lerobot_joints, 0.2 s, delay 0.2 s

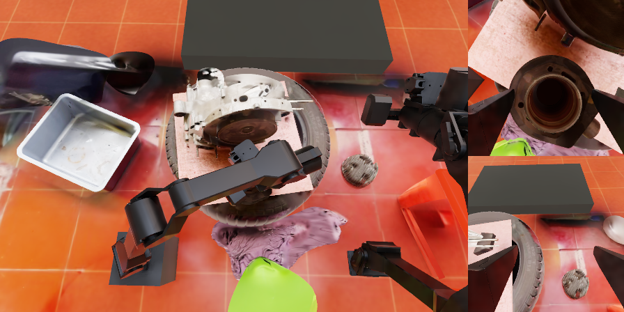R joints -1 69 74 -45 -1 1, 347 -313 492, 76 0 -65, -2 -100 -2, 86. L joints -64 116 102 -82 -22 -104, 218 9 333, 30 25 -92, 63 -78 -1, 86. Camera 4 46 1007, 36 0 -93, 2 -100 1
{"right_j1.pos": -0.8, "right_j2.pos": 69.0, "right_j3.pos": 73.6, "right_j4.pos": -45.0, "right_j5.pos": -0.6, "right_j6.pos": 1.2, "right_grip.pos": 100, "left_j1.pos": -64.2, "left_j2.pos": 116.1, "left_j3.pos": 102.1, "left_j4.pos": -81.9, "left_j5.pos": -22.5, "left_j6.pos": -104.1, "left_grip.pos": 100}

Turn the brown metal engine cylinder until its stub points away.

{"right_j1.pos": -0.8, "right_j2.pos": 69.0, "right_j3.pos": 73.6, "right_j4.pos": -45.0, "right_j5.pos": -0.6, "right_j6.pos": 1.2, "right_grip.pos": 100, "left_j1.pos": -64.9, "left_j2.pos": 110.4, "left_j3.pos": 93.9, "left_j4.pos": -74.1, "left_j5.pos": -23.4, "left_j6.pos": -89.9, "left_grip.pos": 100}
